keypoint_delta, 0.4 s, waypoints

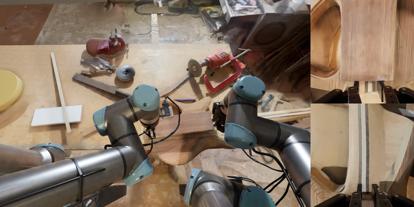R 281 667 236, 4 100 2, 11 1 -99, 20. L -12 682 214, 2 100 1, 16 1 -99, 35. Camera 757, 1 90 45, 100 -1 0

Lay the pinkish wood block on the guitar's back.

R499502496497500495498500504 L502498494502500501501500501
